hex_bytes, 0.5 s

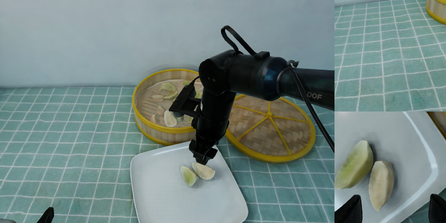R 75 451 310, -3 100 1, 45 1 89, 56. L -267 402 153, 7 40 91, 99 9 -11, 99. Camera 538, -2 72 69, 100 3 0

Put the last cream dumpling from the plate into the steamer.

76479984280979F6CF6FD800800800800800800000
